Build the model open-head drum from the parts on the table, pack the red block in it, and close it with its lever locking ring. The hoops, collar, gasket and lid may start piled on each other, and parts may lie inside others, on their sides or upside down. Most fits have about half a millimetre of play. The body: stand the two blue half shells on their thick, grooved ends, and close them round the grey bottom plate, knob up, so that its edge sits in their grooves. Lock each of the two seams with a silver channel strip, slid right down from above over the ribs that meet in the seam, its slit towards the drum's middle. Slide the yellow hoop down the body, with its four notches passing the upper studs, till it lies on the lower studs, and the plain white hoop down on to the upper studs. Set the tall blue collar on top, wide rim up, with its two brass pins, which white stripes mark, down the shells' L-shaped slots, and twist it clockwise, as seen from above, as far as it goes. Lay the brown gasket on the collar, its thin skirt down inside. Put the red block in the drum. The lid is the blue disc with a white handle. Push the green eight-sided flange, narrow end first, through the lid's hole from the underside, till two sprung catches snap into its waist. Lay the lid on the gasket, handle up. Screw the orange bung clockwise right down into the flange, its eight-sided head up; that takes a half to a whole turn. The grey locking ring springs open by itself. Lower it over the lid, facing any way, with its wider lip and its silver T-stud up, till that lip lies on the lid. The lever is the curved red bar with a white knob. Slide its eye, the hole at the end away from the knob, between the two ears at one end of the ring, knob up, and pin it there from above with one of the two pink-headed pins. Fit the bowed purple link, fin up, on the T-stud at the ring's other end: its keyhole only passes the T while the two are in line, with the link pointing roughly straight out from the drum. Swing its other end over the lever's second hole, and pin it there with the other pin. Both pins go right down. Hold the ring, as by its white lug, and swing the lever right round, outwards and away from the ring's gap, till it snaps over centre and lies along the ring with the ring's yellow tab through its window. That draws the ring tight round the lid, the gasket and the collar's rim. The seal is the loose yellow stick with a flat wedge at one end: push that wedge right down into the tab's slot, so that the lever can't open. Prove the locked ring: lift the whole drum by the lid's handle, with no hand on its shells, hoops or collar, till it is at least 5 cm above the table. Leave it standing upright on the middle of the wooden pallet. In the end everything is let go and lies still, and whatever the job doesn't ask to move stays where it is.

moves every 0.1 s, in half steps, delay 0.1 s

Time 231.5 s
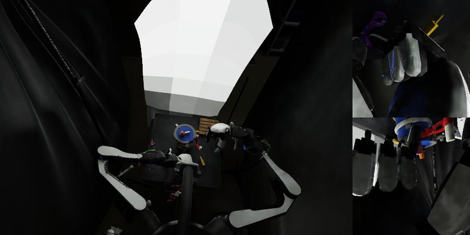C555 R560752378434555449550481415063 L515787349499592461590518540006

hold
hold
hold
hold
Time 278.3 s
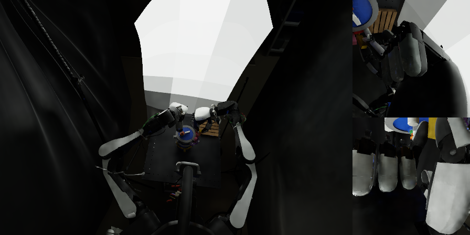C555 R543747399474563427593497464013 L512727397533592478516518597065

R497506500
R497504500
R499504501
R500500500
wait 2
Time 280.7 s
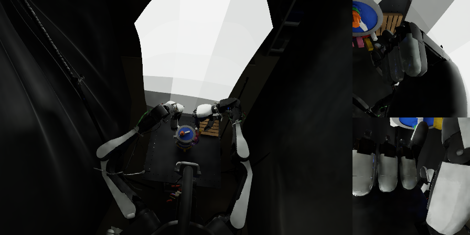C555 R545743402474565429593499464026 L503726398531589466523528593065

R473472470539468523500 L382488543473498476500
R466450457555458519500 L413490535483496480500
R464430452566454513500 L439494526490492484500
R437416461574452501500 L469498514496494493500
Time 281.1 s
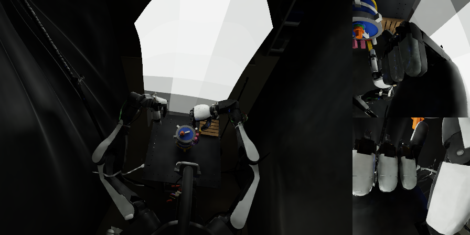C555 R539739400480578441598513484026 L483724405540578453528539588065

R417416469576450489500 L490498504
R391460483564452471500
R383506495548460458500
R408548498527474465500
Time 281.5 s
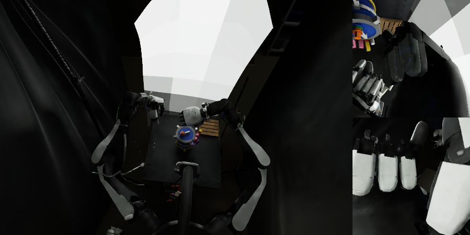C555 R524728398502598478599502517026 L481724406543577453527539588065

R438564491510482476500
R475556488500492489500
R501546496
R507522499
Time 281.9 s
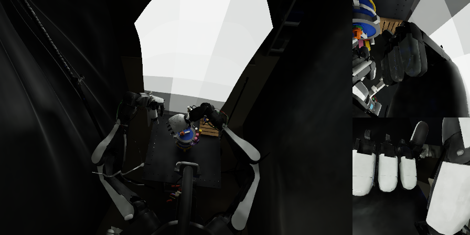C555 R514738397518598487595486527026 L481724406543577453527539588065

R506506500
hold
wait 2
R504504496507508501500
R506510492516516502500
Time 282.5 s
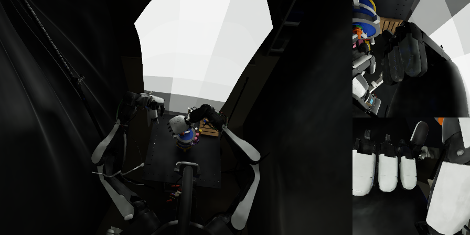C555 R514741397518598487596486525026 L481724406543577453527539588065

R509522492513510502500
R510530493
R510532496
R509524497
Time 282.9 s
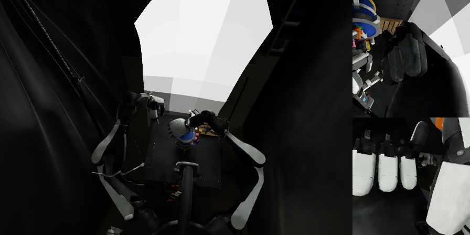C555 R515744396516598493597485520026 L481724406543577453527539588065

R504510499
R501504499
hold
hold
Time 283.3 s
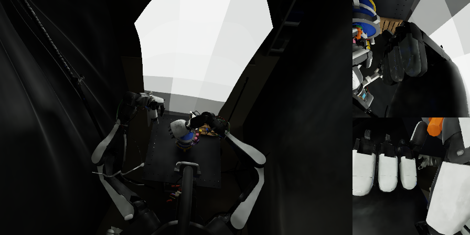C555 R516746396517598493597485519026 L481724406543577453527539588065

R501500499499500501470
R501500499499500501470
R501500499500500500482
R500502500500500500490
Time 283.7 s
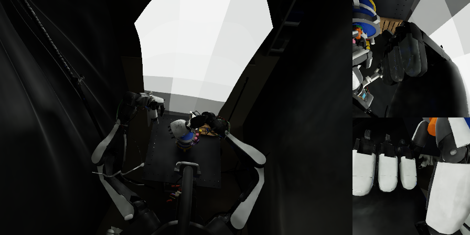C555 R516746396516598493597486519014 L481724406543577453527539588065

R500502500500500500490
R500500500499500499490
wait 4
R500496503493530501490
R500492506486562503490
R497496506494564503490
R499502504503556500490
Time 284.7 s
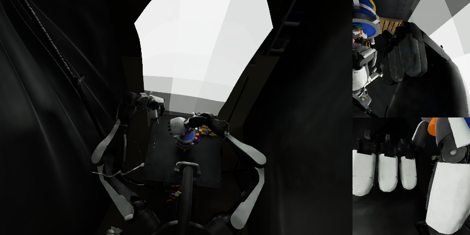C555 R516746396512597480599487493014 L481724406543577453527539588065

R497502500506548500490
R494500500507542499490
R494498500507538499490
R494498500506536497490
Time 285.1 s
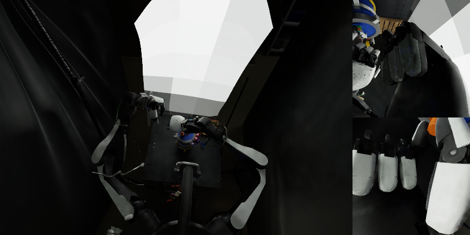C555 R516746397503597477589487457014 L481724406543577453527539588065

R496500501506536497490
R496500501504536496490
R497500500504540496490
R497500500504544496490
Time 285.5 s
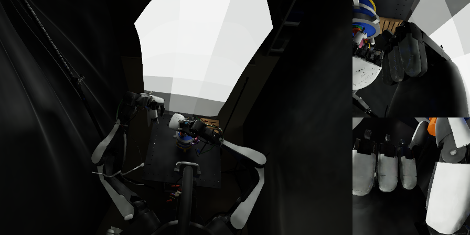C555 R516746397496597477573487432014 L481724406543577453527539588065

R497500503503556494490
R497500503503568494490
R496500501503574492490
R496502501503576492490
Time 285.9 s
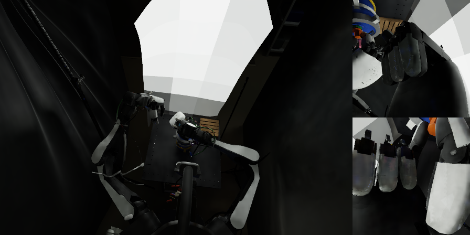C555 R517746396486597481536487408014 L481724406543577453527539588065

R494502500501574493490
R494500500500574494490
R494500500500570494490
R494500500500566494490
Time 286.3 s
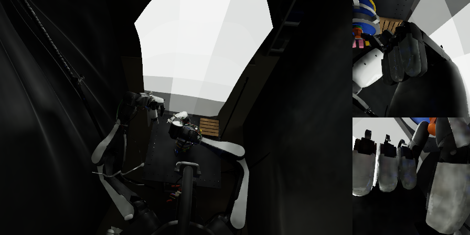C555 R516747396479597490484487402014 L481724406543577453527539588065

R494502500499560496490
R493502499497556497490
R493502499499532499490
R493500499499512499490
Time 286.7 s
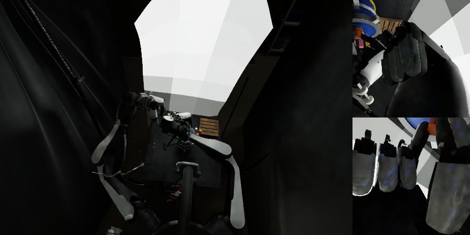C555 R516747396478598498448486416014 L481724406543577453527539588065

R496500499
hold
R499500501500498500520
R499502501500498500520
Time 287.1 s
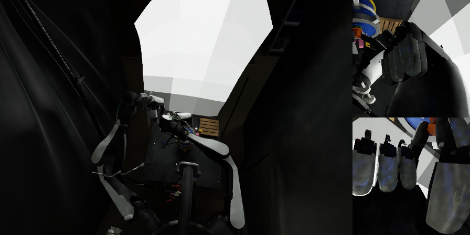C555 R516747396479598498445486418014 L481724406543577453527539588065

R499502501500500500515
R500500500500500500509
R500500500500498500506
R500500500500498500505
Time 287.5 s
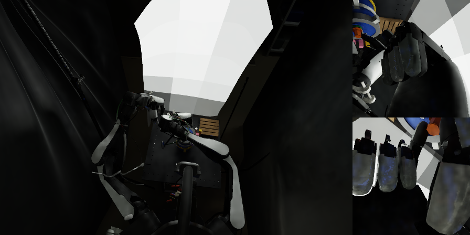C555 R516747396479598498445486418021 L481724406543577453527539588065

R500500500500500500505
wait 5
R500490500500462497500
R500482503499422496500
R500486503500402497500
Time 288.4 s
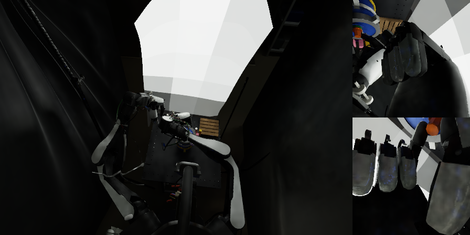C555 R516747396482598493460486410022 L481724406543577453527539588065

R506492503501404499500
R510498502501406499500
R508502500501406499500
R508500500503406500500
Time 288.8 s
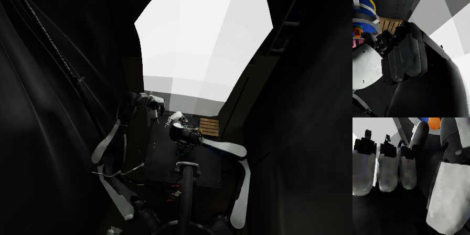C555 R515746396496599484526485404022 L481724406543577453527539588065

R508500500504408501500
R510500502503410503500
R511502503501412504500
R510500502500414506500
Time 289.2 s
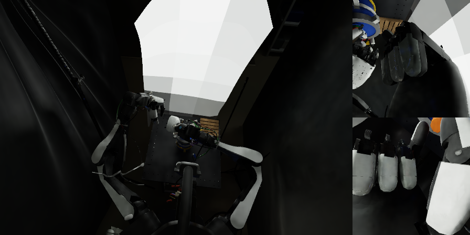C555 R515746397512599490581484443023 L481724406543577453527539588065

R508498500500412506500
R507508499500404506500
R504516496497396506500
R503514494496428507500
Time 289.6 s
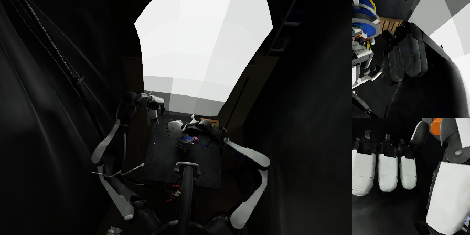C555 R515746397517599502599483497023 L481724406543577453527539588065

R503508494493470507500
R504506499494496500500
hold
hold
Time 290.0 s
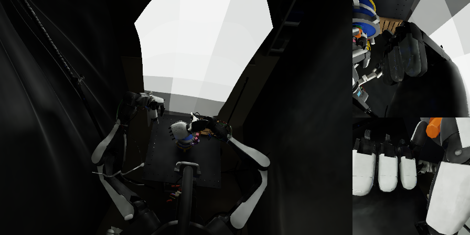C555 R516747397514599503597486518023 L481724406543577453527539588065

hold
hold
R500500500500500500474
R500500500500500500474
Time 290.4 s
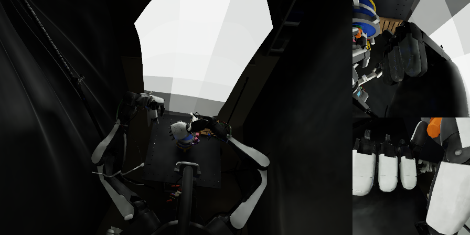C555 R516747397514599503597486518020 L481724406543577453527539588065

R500500500500500500485
R500500500500500500490
R500500500500500500490
R500500500500500500490
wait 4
R501500499500524500490
R503500500500548500490
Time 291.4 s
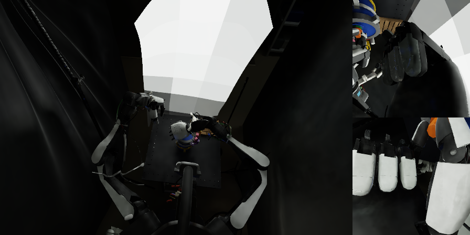C555 R516747397514599502598486515014 L481724406543577453527539588065

R496500499506548500490
R493498499507542499490
R494498497507536499490
R493498499504532499490
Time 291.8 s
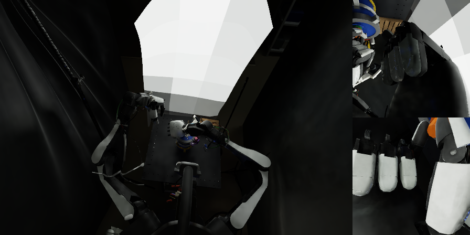C555 R516747397513599496597486481014 L481724406543577453527539588065

R494500500504530499490
R496502499504530496490
R496502499504530496490
R496500499504532496490
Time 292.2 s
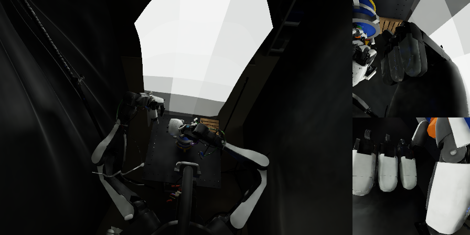C555 R516747397512599493589486457014 L481724406543577453527539588065

R497500500504536496490
R499500501503540494490
R497502503503550494490
R496502501503560494490
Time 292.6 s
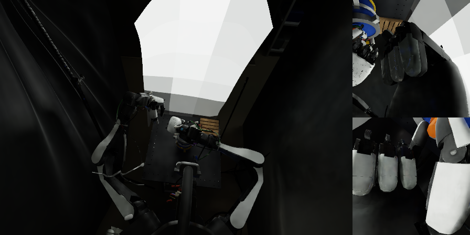C555 R516747397509599489572487432014 L481724406543577453527539588065

R494502500503564492490
R494502500501564493490
R494502500501562493490
R494502500500562494490
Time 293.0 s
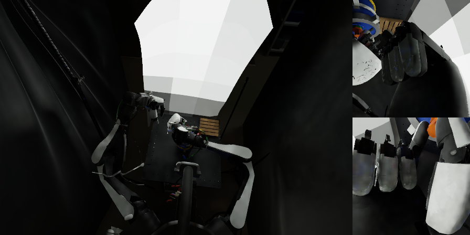C555 R517748397504599487535486407014 L481724406543577452527539588065

R494502500500560494490
R494502500500558494490
R494502500499554496490
R496502499499552496490
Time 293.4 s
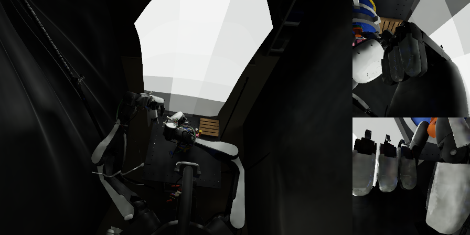C555 R516748397500599486494486401014 L481724406543577452527539588065

R496504496500532497490
R493502496500510497490
R494502497
R496502499
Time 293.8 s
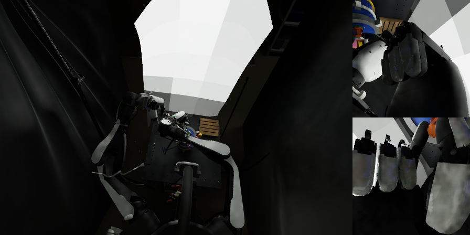C555 R517748397498599486476486404014 L481724406543577452527539588065

R497502497
R497502497
hold
R499502499499500501520
R499502499499500501520
R499502499500500500515
R500502500500500500509
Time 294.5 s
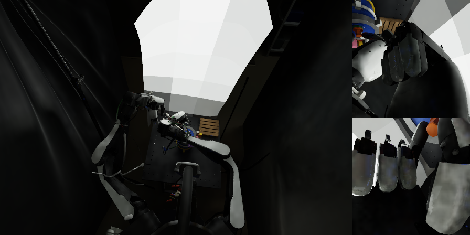C555 R516748397499599486476486404019 L481724406543577452527539588065

R501500501500500500506
R501500501500502500505
R501500501500500500505
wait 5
R500472503 L504526513499490496500
R500446508 L510552527497482494500
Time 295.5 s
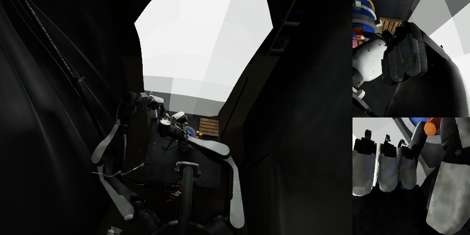C555 R516748396499599485476486404022 L482724406544576453527539588065

R517450506511482500500 L507582555511474494500
R535456507525464500500 L506596578526470495500
R547496499523456500500 L506596586540478492500
R551526495517462500500 L513588582548488489500
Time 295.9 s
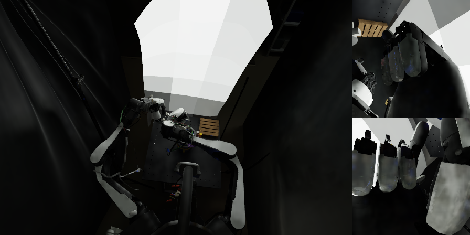C555 R518739398500600496492496400023 L484739417556577469513529595065

R540540498508480500500 L533578565548502484500
R524538499 L546576547545514481500
R511520503 L554584517531518475500
R504506501 L559592498520522472500
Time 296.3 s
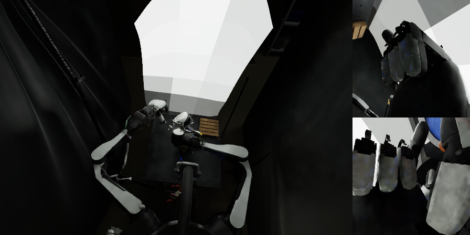C555 R524746397501600500504500400023 L491754428566575491515499599065

L541584488509520483500
L524566490503514492500
L513532496500506494500
L506510500
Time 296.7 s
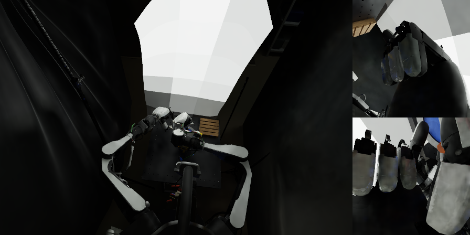C555 R524746397501600500505500400023 L498768426573566487524493597065

hold
hold
hold
R497510500
R494522497
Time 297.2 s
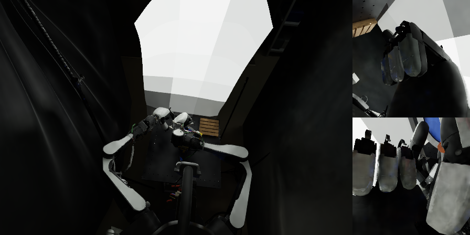C555 R524746398501600501505501400023 L499769426574566486524493597065

R494530497
R497532497
R496522499
R500516500
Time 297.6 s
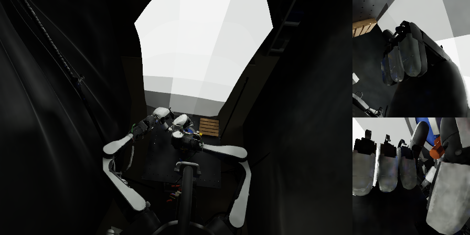C555 R523751397500600501505501400023 L499768426574566487524493597065

R500508500
R500504500
hold
hold
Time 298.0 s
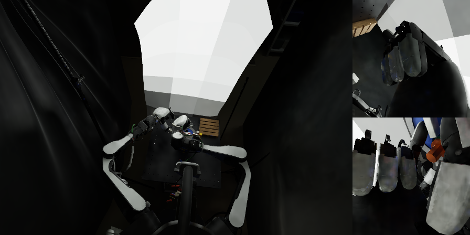C555 R523752397501600501505501400023 L499768426574566487524493597065

R500502500500500500474
R500502500500500500474
R500502500500500500485
R500500500499500499495
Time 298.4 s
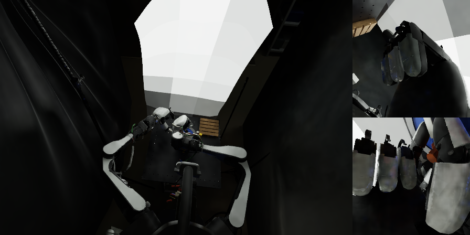C555 R523752397501600501505501400009 L499768426574566487524493597065

R500500500499500499495
R499500499500500500495
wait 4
R501476501
R501452501
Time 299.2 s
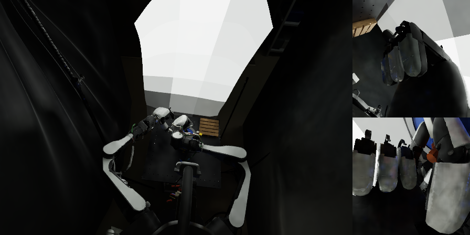C555 R523752397501600501505501400009 L499768426574566487524493597065

R501442499
R499428504
R498416516510500502495
R503412520511500500495
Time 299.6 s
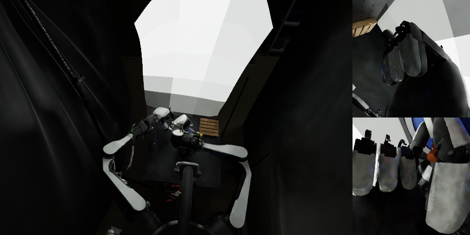C555 R523747394501600495505494400009 L499768426574566487524493597065

R503416517510500502495
R504418513508500500495
R501440513508500500495
R503458514510502499495
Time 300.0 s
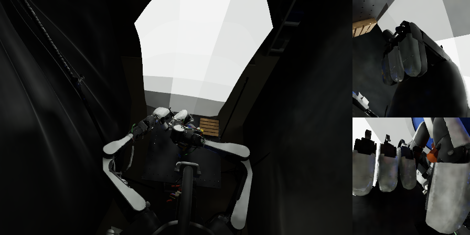C555 R523737395500600495506495400009 L499768426574566487524493597065

R501472513510502499495
R503476511507500499495
R501476513507500499495
R503476514508500500495
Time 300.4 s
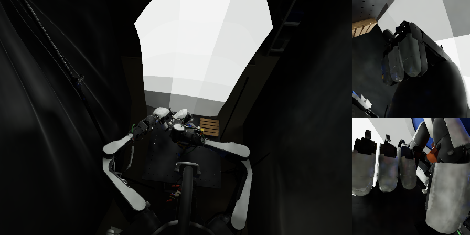C555 R523735395500600496505496400009 L499768426574566487524493597065

R503478511508500500495
R501484507
R500494503
hold
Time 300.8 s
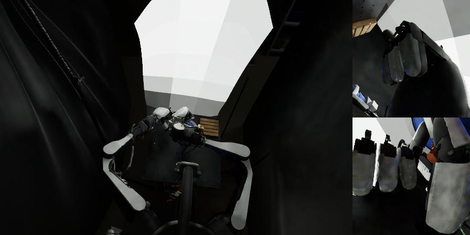C555 R523733397500600499504499400009 L499768426574566487524493597065

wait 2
R522498517499500499495
R545496534
R560496550497502500495
R572494556
